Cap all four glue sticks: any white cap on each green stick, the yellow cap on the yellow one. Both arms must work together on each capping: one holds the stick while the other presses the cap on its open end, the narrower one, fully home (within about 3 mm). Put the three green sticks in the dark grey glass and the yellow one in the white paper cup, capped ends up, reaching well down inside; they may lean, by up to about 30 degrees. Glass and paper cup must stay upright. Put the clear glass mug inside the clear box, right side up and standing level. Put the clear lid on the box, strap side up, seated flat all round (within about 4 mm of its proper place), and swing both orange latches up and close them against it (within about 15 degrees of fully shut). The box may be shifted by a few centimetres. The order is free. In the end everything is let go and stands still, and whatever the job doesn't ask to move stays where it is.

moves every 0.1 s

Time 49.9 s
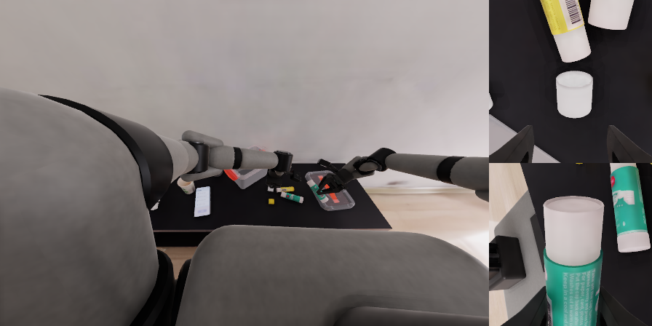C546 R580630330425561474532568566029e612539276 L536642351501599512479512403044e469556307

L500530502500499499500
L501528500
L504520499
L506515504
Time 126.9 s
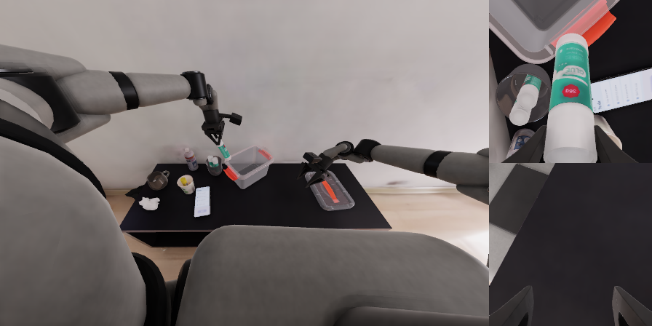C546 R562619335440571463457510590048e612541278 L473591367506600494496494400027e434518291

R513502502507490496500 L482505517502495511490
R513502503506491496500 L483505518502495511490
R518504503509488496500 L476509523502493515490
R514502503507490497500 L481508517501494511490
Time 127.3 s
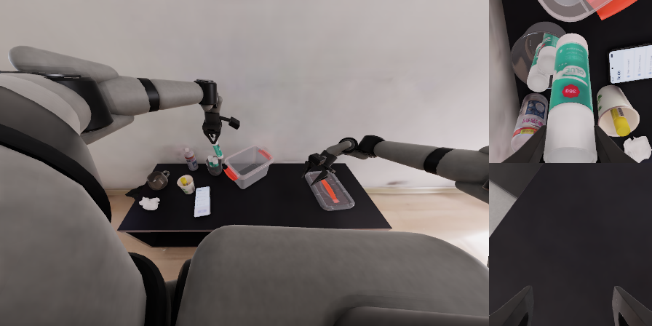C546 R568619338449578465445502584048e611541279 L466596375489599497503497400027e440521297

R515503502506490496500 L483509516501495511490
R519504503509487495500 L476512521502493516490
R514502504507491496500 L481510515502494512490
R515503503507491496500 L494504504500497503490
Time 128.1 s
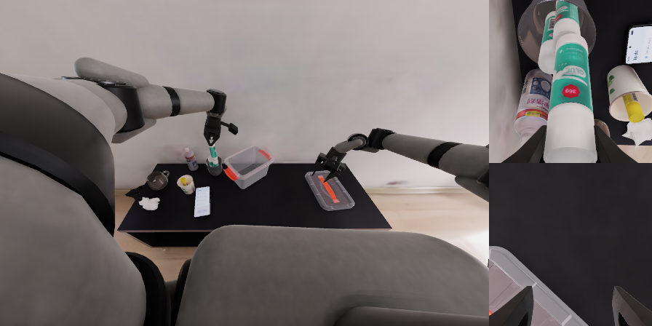C546 R583621342471592475421491560048e611540280 L461602380475597496509498400027e448523301

R522504506512485494500 L494493505
R521502508512485495500 L494494503
R522503506511485495500 L495496502
R524506503510486494500 L496498501
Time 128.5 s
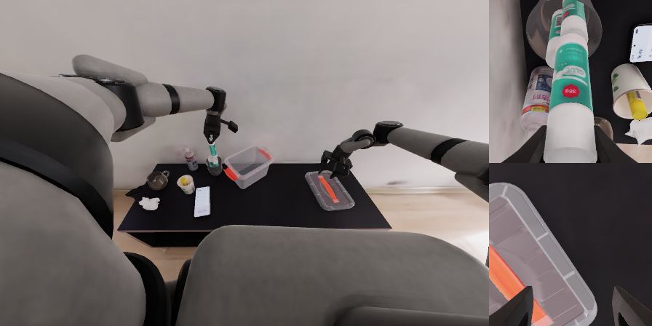C546 R592621347482598487409489540048e612541280 L461600381474597498510500400027e448523301

R524505502511486494500 L497500500
R524504503511485495500
R526505502510486494500
R525508501510486494500
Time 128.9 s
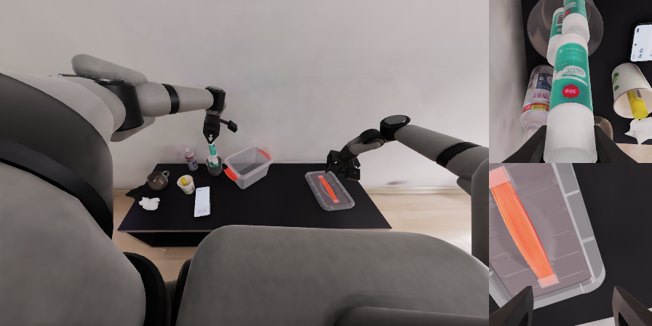C546 R601620350491600503402491519048e615546276 L460600381475597498510500401027e448522301

R524508501510485494500
R525511500510486494500 Le504496500
R523514499509486494500e507514484 Le505495500
R513514494503492497500e505499491 L501499501
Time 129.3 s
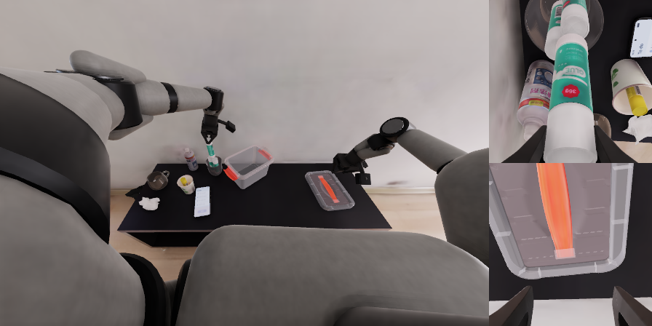C546 R609622353496598517400496499048e617553271 L458600381474596497512500401027e449521301

R507514496501497498500 L506500501
R507514501502498498500 L503501500
R506515500502498498500
R502516498e500498499
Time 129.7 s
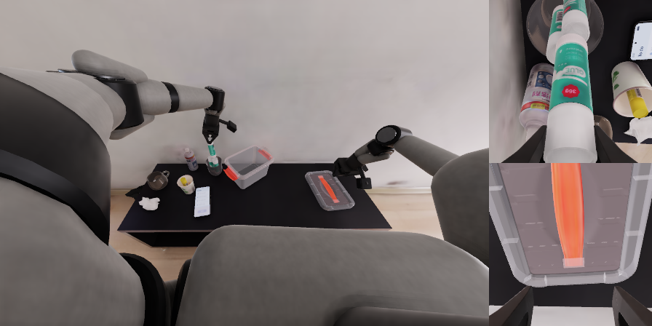C546 R611627352497598519400498495048e617554269 L460600381474597498511500401027e449521301

R501512500501498499500e500495501
R504508500
R508504502
R506506501501499499500
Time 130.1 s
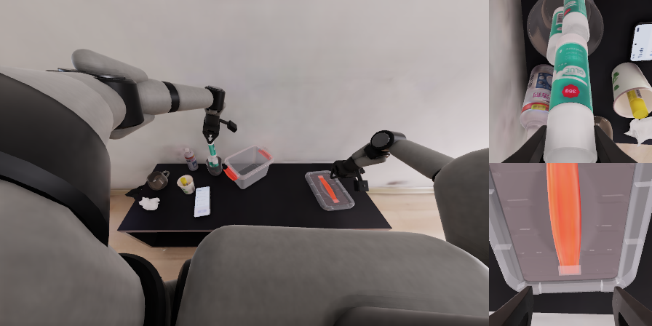C546 R611630352497598520400499493048e617554270 L460600381475597498510500401027e449521301

R504507500
R502508499501499499500
R501508499
R501507497
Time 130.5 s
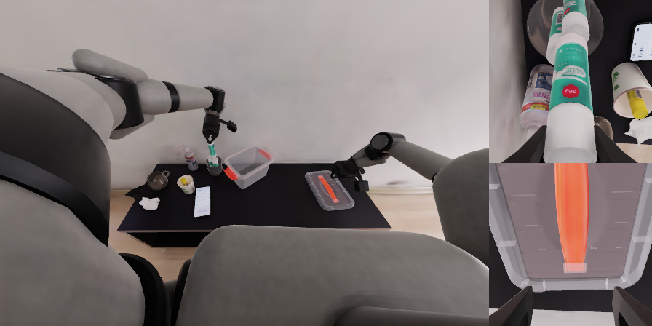C546 R612631353498598521400499492048e617554270 L460600381475597498511500401027e449521301

R501505498
R500504498
R500504498
R500504498
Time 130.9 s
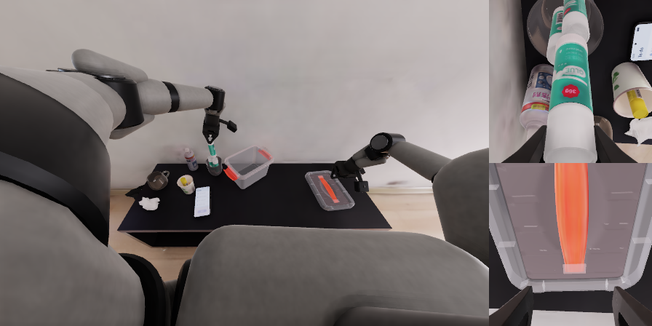C546 R612631353498598522400499492048e617554270 L460600381475597498511500401027e449521301

R501503498
R501502499
hold
hold
L500500505507500498490
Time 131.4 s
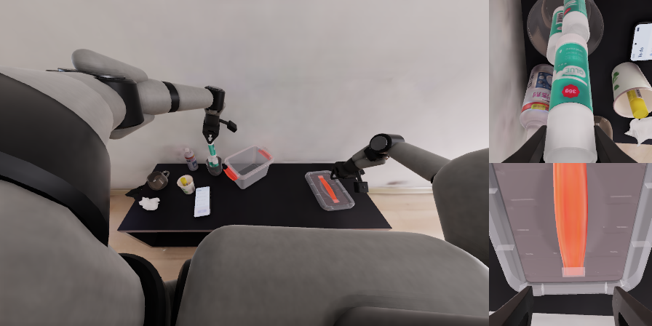C546 R612632352498598521400499492048e617554270 L460600382475597500510502401027e448521301

L499501509513501495490
L495507507512500494490
L491513505511498495490
L494518500505498497490
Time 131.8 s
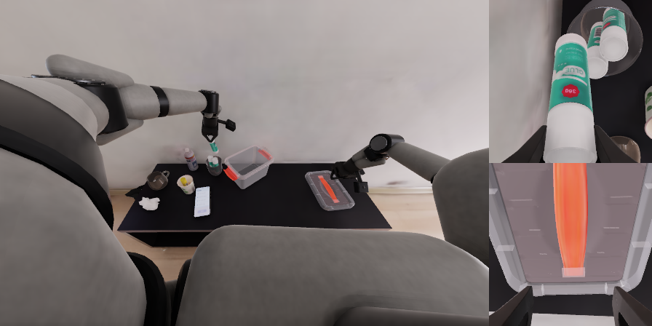C546 R612632352498598521400499492048e617554270 L460602385482597517509519402027e443522299

L497519497
L498515497
L498513495
L498514493
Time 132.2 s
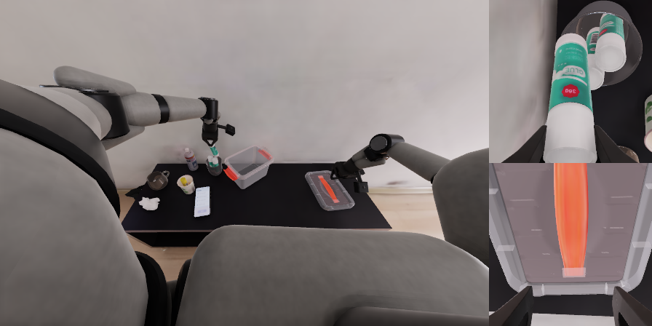C546 R612632352498598521400500492048e617554270 L459607385483597517510519402027e442525299

L496514492
L495511493
L495508495
L497506498
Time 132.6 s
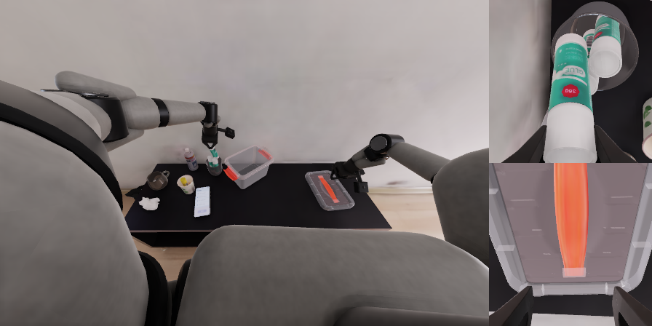C546 R612632352498598521400500492048e617554270 L459610383483597517510519402027e441526298

L498509498
L498511498
L499510497
L499509498
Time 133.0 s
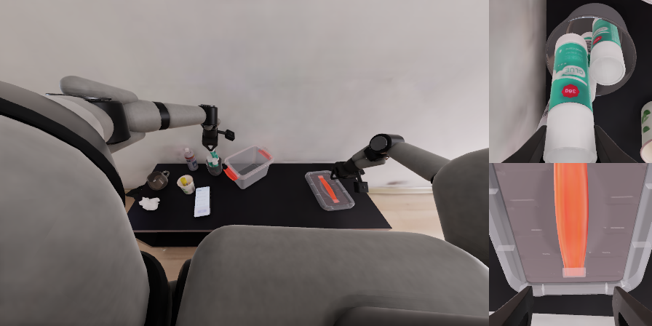C546 R612632352498598521400500492048e617554270 L459612383483597517510518402027e441528299

L499508499
L499508499
L499508499
L499505499
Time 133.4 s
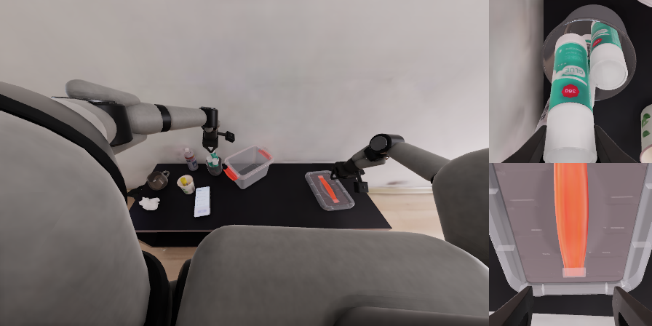C546 R612632352498598521400500492048e617554270 L459615382483597516510518402027e441529299

L499503499
L499502499
L499502500
L499502500
L499502499
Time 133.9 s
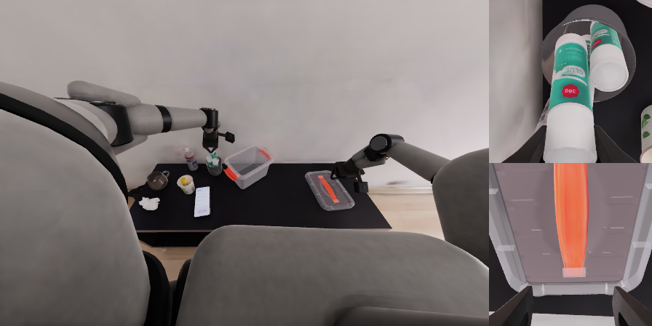C546 R612632352498598521400500492048e617554270 L459615382483597516510518402027e442529299

hold
hold
L502508505494500503490
L505515510488500506490
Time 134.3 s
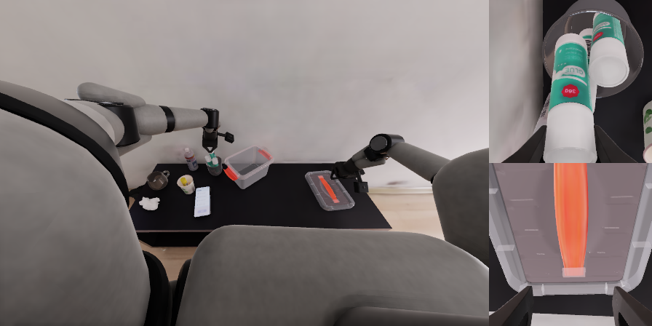C546 R612632352498598521400500492048e617554270 L457617384478597512511514402027e445531301

L513521510486500505490
L518524508487501504490
L513523503492501502490
L509520498497501500490
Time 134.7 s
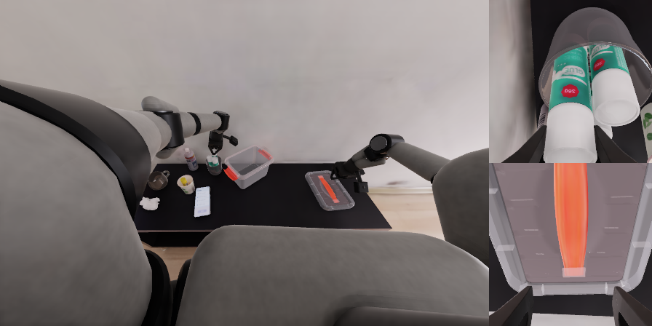C546 R612632352498598521400500492048e617554270 L460625388473596500510503401027e459538308

L504511497498501499514
L501504499499500500511
L501500500500500500510
L502500500
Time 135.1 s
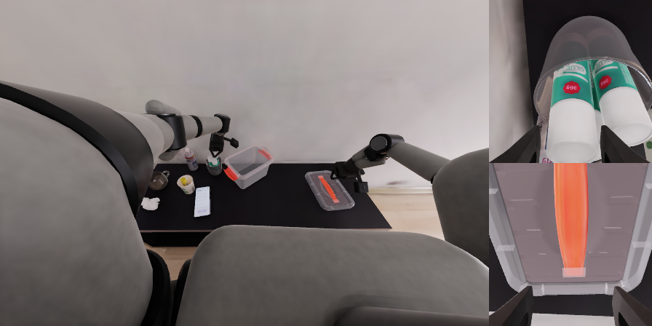C546 R612632352498598521400500492048e617554270 L461627387473596499510502401036e459539308

hold
hold
L495480498500499499500
L489460497501498499500
L472462498503496499500
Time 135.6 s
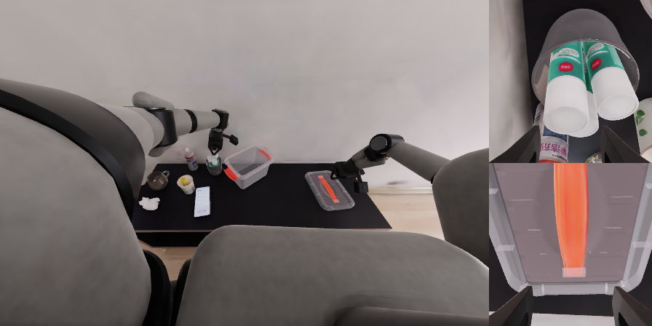C546 R612632352498598521400500492048e617554270 L459619387475597500510503401036e455535306

L460477496505495499500
L458493491504495498500
L458496490503495498500
L461494493504495498500
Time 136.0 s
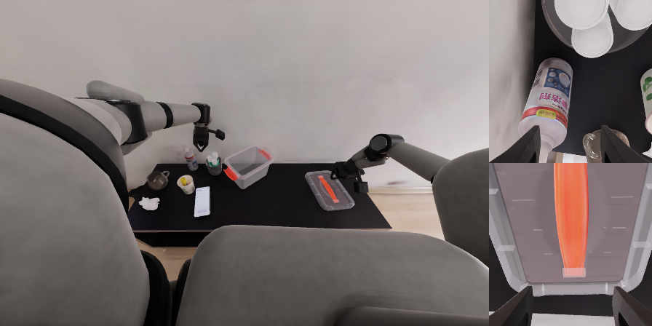C546 R612632352498598521400500492049e617554270 L443614384477597504518508402036e445530301

L463494492504496498500
L463495492504496498500
L462496493504496497500
L462498492504496497500
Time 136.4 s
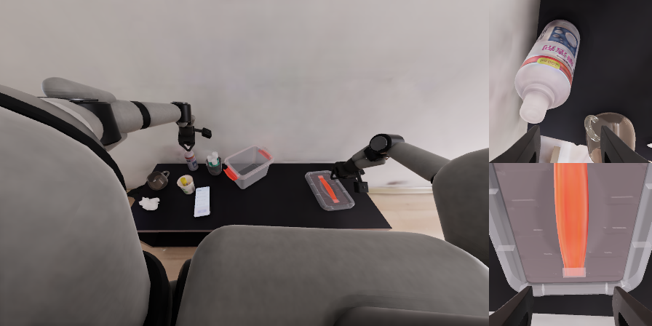C546 R612632352498598521400500492049e617554270 L429612382479598508523513404036e437528296

L462502491504495497500
L463504491504495497500
L463504491504496497500
L462506491504496498496
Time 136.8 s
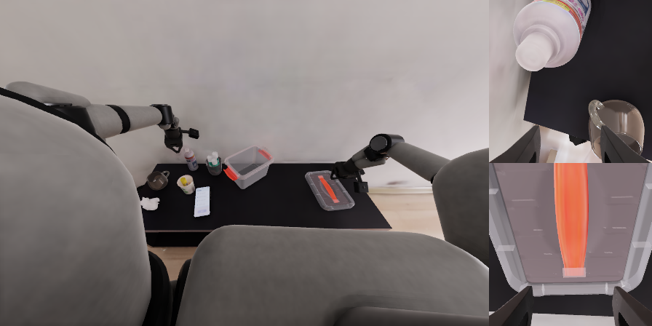C546 R612632352498598521400500492049e617554270 L416613380483598513528518406036e431528291

L460507490504495498500
L462509490504495498500e487509490
L463510491504495497500
L461512489503496498500
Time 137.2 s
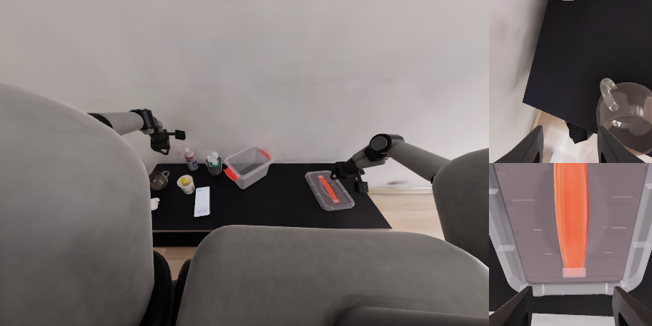C546 R612632352498598521400500492049e617554270 L401615378486597519534522409033e427531288

L464513489503496498500
L476508492502497499500
L482506495501498499500
L483505497502498499500
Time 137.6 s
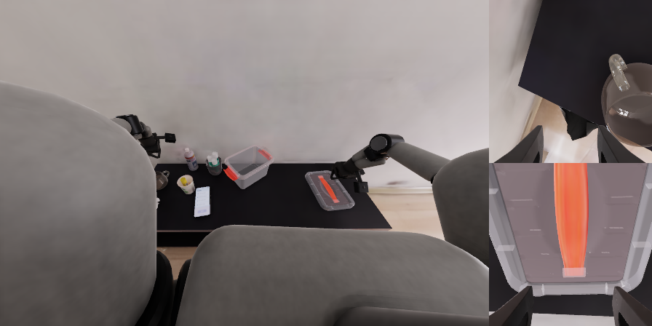C546 R612632352498598521400500492049e617554269 L391618376487597521539524411033e426533288

L482505496
L487507496501499499500
L490504497
L493504498501499500500
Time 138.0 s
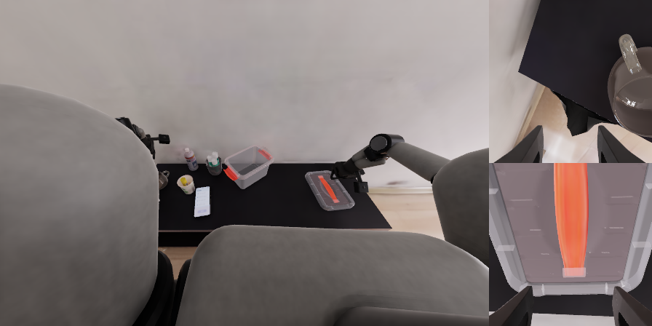C546 R612632352498598521400500492049e617554269 L386619375488597522541525412033e425535288

L495504499
L495503499
L495503499501500499500
L496503500
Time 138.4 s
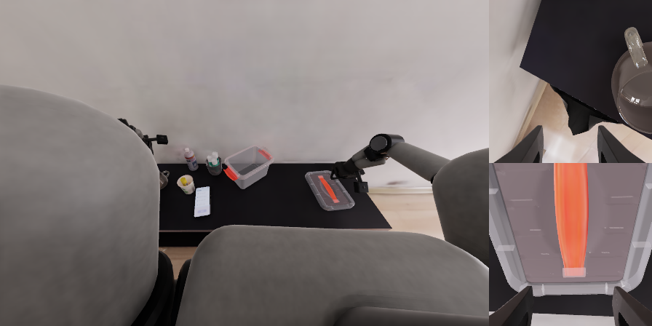C546 R612632352498598521400500492049e617554269 L383620375488596523542526413033e425536288

L495504499
L498504499
L501503499
L502502500
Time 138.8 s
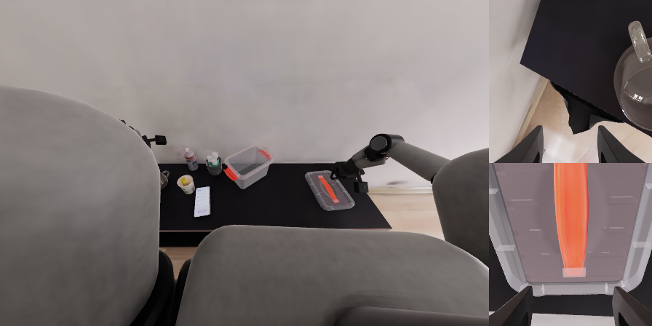C546 R612632352498598521400500492049e617555270 L382620374488596524542527413033e425537288

L502502500
L502502500
L502501500
L502501500
hold
R500515500500499500500
R501530500500498500500
R496532497
R493526498499498502500 L500513492
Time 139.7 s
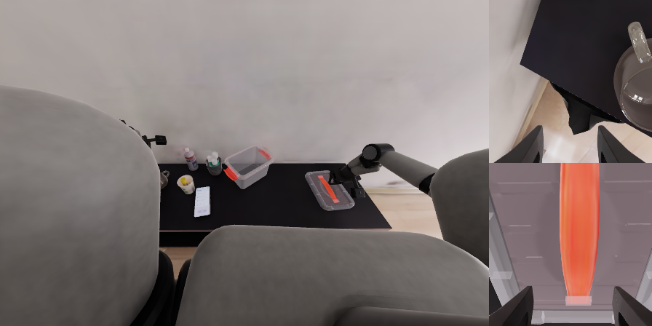C546 R613642351499598520400501490049e615559271 L382621374488596524542527413033e425537288

R496522502 L500526485
R496522502501498501500e493500509 L499535478
R495514501e495494509 L496522484
R497508503 L496520492
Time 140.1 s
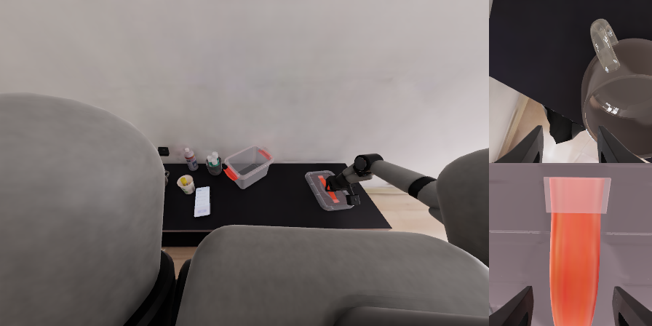C546 R613652349499598519401501488049e613560273 L383632368488597522542525413033e424541287

R499503510 L497525497
R496507505 L499527497
R496506502e496494507 L501527497
R497505501e496491508 L499520503
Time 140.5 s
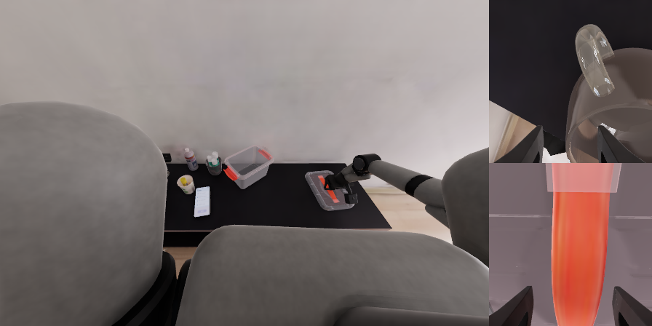C546 R613653352498598521401501488049e612560275 L382642368488597523542526413033e426547289

R498502502500500501460 L499510503501499500468
R497502501500501501460 L501504500501500500468
R497502499500500501467 L499501499500500500483
R498502499500500501471 L499500499500499500495
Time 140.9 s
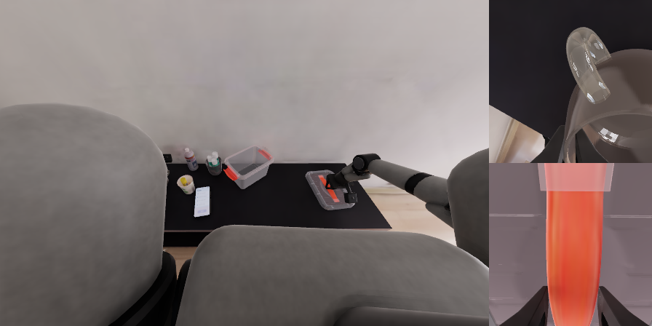C546 R613653353498598522401501488030e611558276 L382643368488596524542527413006e428549290

R499502499499500501471 L499500499500500500495
R498502499499500501471 L499499500500500500495
R497487499 L498480499
R497472498 L499462499
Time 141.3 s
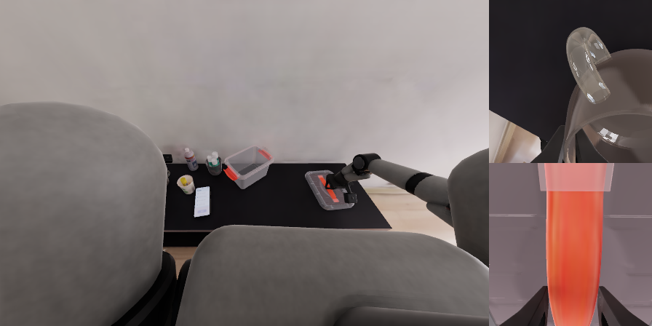C546 R611651352496598520401499488030e612557275 L384642366490597522541524412006e426546289

R493464499500506500490 L506447505
R493460505501513498490 L512440510503499502495
R489469505501514499490 L524454511503501501495
R490477505501512499490 L528469509
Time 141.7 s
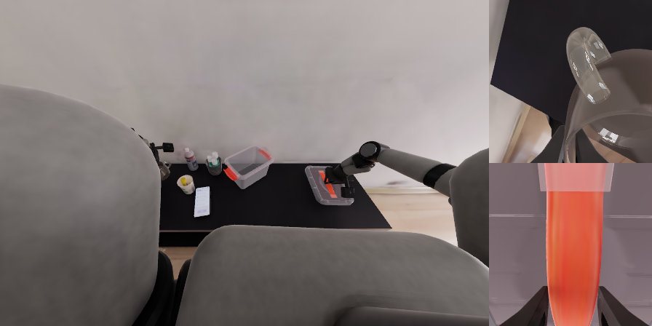C546 R606640352500598520400499504030e615550273 L393626368489597523541525412006e422533283

R491482505501512499490 L528477507
R494486506501508499490 L516482507
R492487505501507499490e500488501 L516479509502501501495e497491494
R490486504501510499490 L521478507
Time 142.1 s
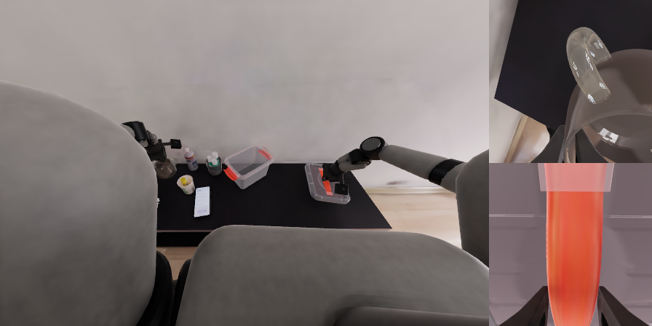C546 R601637352503598519401500517030e616547272 L402620370489597523540526412006e422529281

R487482505501512500490 L530477507501501501495
R493484507501508500490 L520483506
R494486505501508499490 L521483507501501500495
R489487503501510499490 L526482505
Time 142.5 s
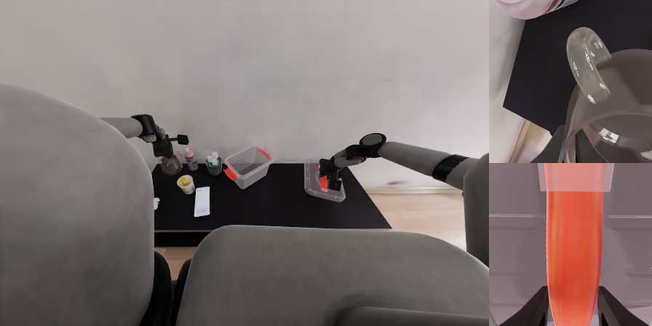C546 R597632353506598519405500531030e616544272 L411615370488597523539526412006e422526281

R485485503501511500490 L535478508501502499495
R492486505501508500490 L524483508
R493487505501508500490 L523484507
R490486504501511499490 L529485505501501500495
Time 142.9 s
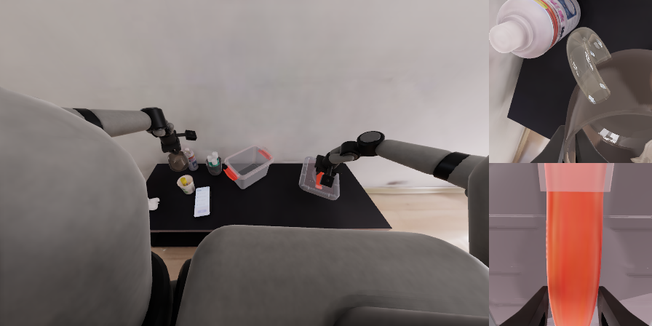C546 R592629354509598518410500544030e616542272 L421610372489597523538526411006e423524281

R485484504501511500490 L537482508
R491487504501507500490 L528486508
R493488504501508499490 L525487508501502500495
R489487503500511499490 L528487507
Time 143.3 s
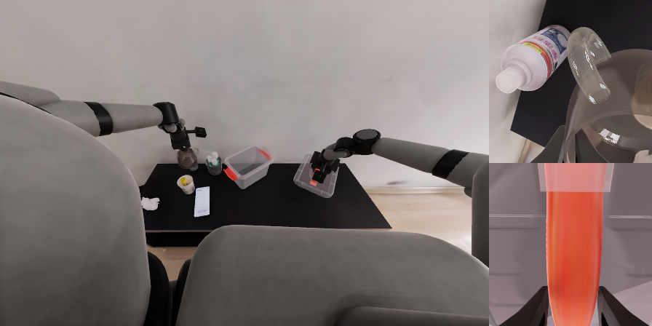C546 R587625355512598516417501556030e616541272 L432607373489597524536526411006e425522283

R483484504501511501490 L537485509
R488487505501507501490 L531489507
R487488503501507500490 L528490506501503500495
R486487503500510500490 L529491506
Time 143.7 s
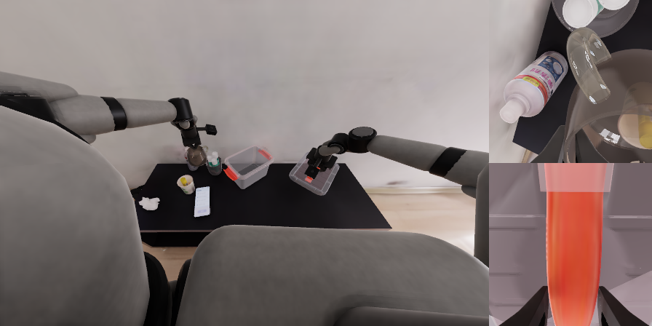C546 R583621355514598515426501567030e616541273 L444605374489597524535526410006e428522287

R480484504501510501490 L538489508
R486487505501507500490 L532491507501503499495
R487488503501507500490 L529491508502503499495
R485487503501510500490 L529492509
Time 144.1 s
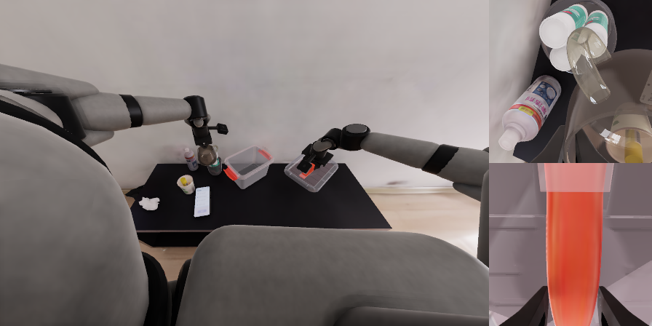C546 R578617356517598513435501576030e615541274 L456604375490597523533525409006e432523290

R480484504501511501490 L538492510502501500495
R485488504501506501490 L530493509
R493493503 L527494509502502500495
R499497502e498492502 L528495509
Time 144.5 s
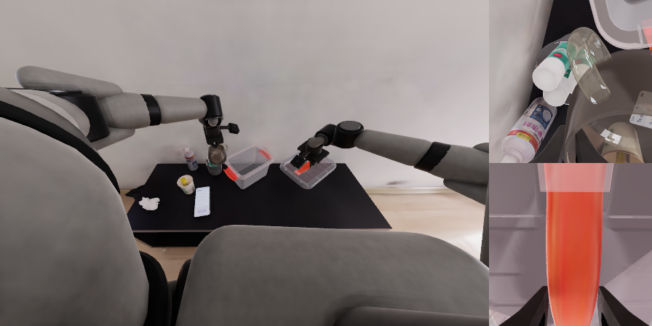C546 R574615357517598512441501581030e613541276 L468604376491597523531525408006e437525295

R499497502e498492502 L538496510502502500495
R499495505 L529496508
R499494506 L526498508
R499496504 L526499509502500501495
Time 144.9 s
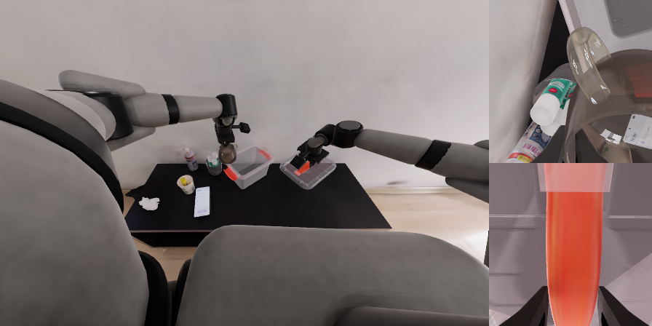C546 R574614357517598512441501581030e613540277 L479604378491597524530525408006e443527300

R499498502 L535499509
R499499501 L529499506
L523498506
L515497508502500501495
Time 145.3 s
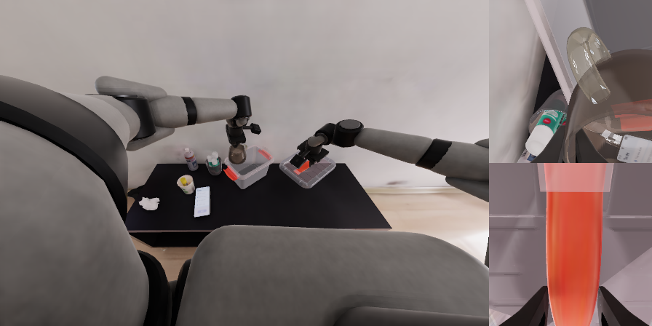C546 R573613357517598513441500581030e613539277 L490605379492597524528525407006e450529304

Re498494502 L515497508
Re498493502 L517497505e509506505
L513497504
L509498502
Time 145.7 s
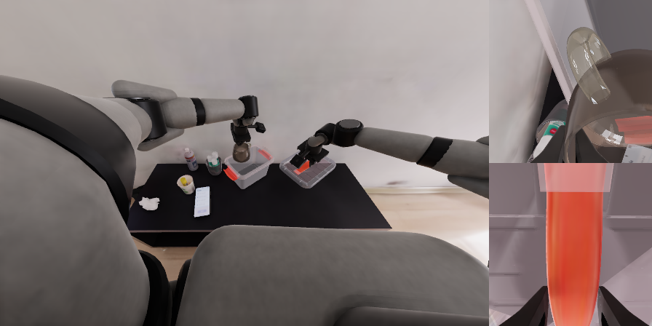C546 R573614357517598513441500581030e613538277 L495605381492596526527527408006e453531306

L509499501
L507498503500501500495
L506497503
L506497502
